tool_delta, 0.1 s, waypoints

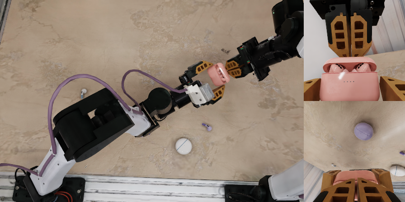R 218 645 305, -57 82 2, 47 35 -81, 0. L 181 664 292, 86 -16 48, 50 38 -78, 60. Camera 802, 1 95 31, 100 -1 0

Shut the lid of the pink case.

R486502505501497499500 L499502500501499500494
